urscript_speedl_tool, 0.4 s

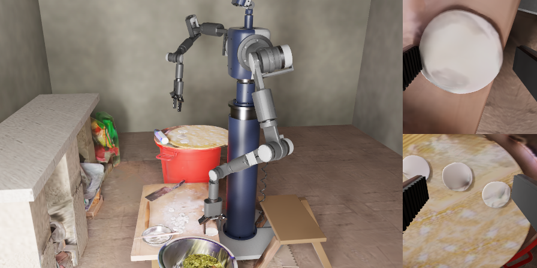R -161 651 2249, -8 100 -4, -43 0 90, 72. L 55 1082 1518, -1 100 8, 96 -1 30, 75. Camera 1084, 0 34 94, 100 0 0

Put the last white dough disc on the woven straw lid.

speedl(in_tool([0.000, 0.000, 0.000, 0.00, 0.00, 0.00]), a=5) # right
rq_move(1) # right
speedl(in_tool([0.014, 0.014, -0.011, 0.13, -0.01, 0.02]), a=5) # left
rq_move(0) # left
